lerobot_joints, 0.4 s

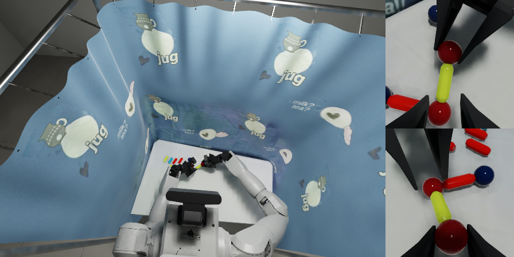R joints -30 -42 56 86 -14 -6 60, 506 -61 56, -13 75 -65, 99 17 0, 33. L joints -9 4 -13 -106 -27 41 55, 468 2 65, 37 -65 -67, -79 -60 14, 35. Camera 53 12 1400, 49 2 -87, 9 -100 2
{"right_j1.pos": -29.8, "right_j2.pos": -41.6, "right_j3.pos": 55.7, "right_j4.pos": 85.6, "right_j5.pos": -13.8, "right_j6.pos": -5.7, "right_j7.pos": 60.2, "right_grip.pos": 37, "left_j1.pos": -9.1, "left_j2.pos": 3.9, "left_j3.pos": -13.2, "left_j4.pos": -106.0, "left_j5.pos": -26.8, "left_j6.pos": 41.3, "left_j7.pos": 55.2, "left_grip.pos": 38}

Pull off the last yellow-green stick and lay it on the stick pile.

{"right_j1.pos": -29.8, "right_j2.pos": -41.5, "right_j3.pos": 55.8, "right_j4.pos": 85.6, "right_j5.pos": -13.8, "right_j6.pos": -5.6, "right_j7.pos": 60.2, "right_grip.pos": 30, "left_j1.pos": -7.8, "left_j2.pos": 5.4, "left_j3.pos": -15.5, "left_j4.pos": -103.8, "left_j5.pos": -28.8, "left_j6.pos": 35.3, "left_j7.pos": 54.9, "left_grip.pos": 40}
